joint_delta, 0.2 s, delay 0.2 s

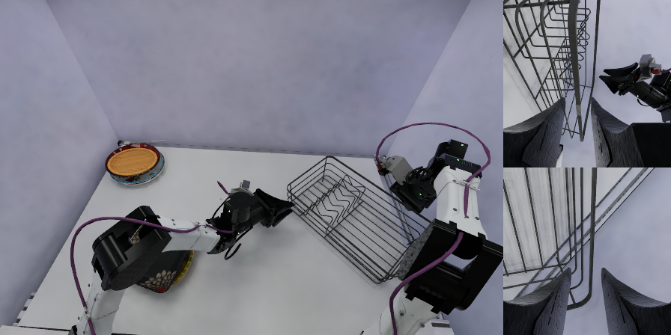R joints -28 113 105 -58 -13 -73, 414 -516 153, 45 2 -89, 67 -67 32, 31. L joints -47 124 71 42 1 -90, 393 -153 125, 67 -72 -19, 13 -14 98, 26. Camera -71 -63 800, 68 3 -74, 6 -100 1

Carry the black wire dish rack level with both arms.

R512536496549523521499 L492568616444466487501
